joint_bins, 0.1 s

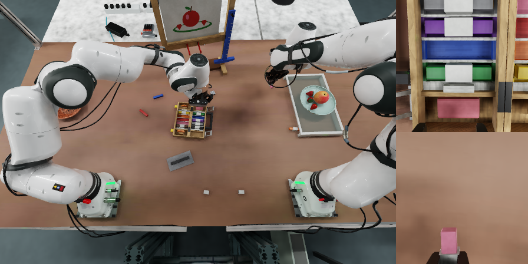R joints 26 23 -15 -119 13 141 -6, 577 -403 90, 0 2 -100, 17 -98 -2, 17. L joints -16 47 -38 -96 38 131 114, 457 14 57, 3 -1 -100, 10 100 0, 45. Camera -58 18 928, 36 1 -93, 0 -100 -1

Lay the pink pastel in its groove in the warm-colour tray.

130 127 129 127 127 128 128 0 130 126 127 126 127 127 127 126
